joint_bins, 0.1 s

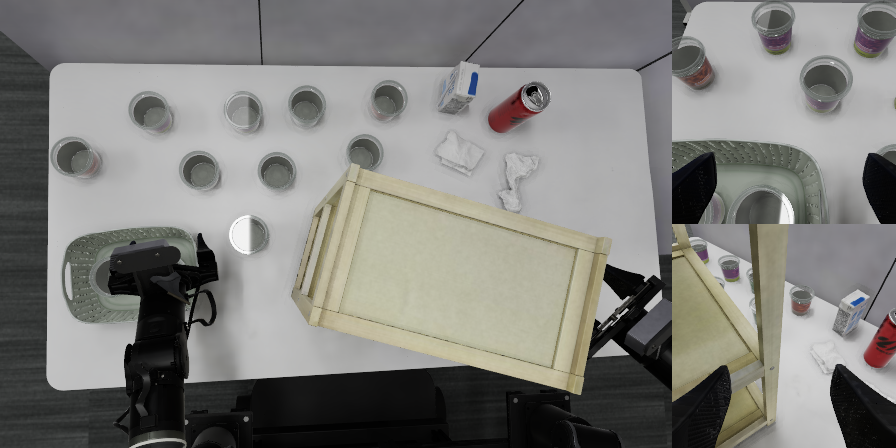R joints -15 55 -41 63 52 -85, 276 -218 297, 70 56 -45, 64 -77 3, 61. L joints 9 74 -39 3 16 4, 339 359 173, 66 12 -74, 11 -99 -6, 90. Camera 307 189 935, 8 -11 -99, -2 -99 11

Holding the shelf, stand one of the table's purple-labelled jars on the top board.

128 130 129 130 129 125 154 128 149 117 125 112 129 227
